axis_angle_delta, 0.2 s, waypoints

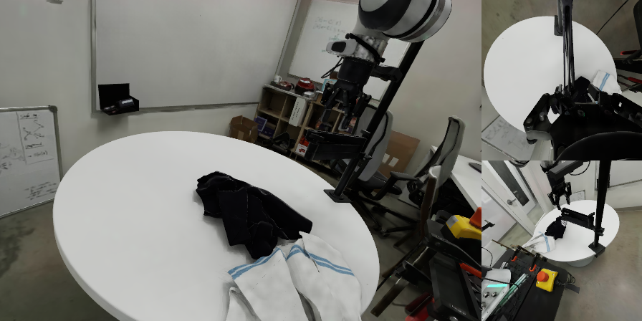R 501 -228 276, -1 0 -100, -86 51 1, 62. Camera 376 449 387, 43 -80 -41, -79 -56 26

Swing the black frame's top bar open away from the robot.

position: 1.1 -0.7 -1.8; rotation: 0.13 -0.48 0.87 1.3; gripper: 6.2
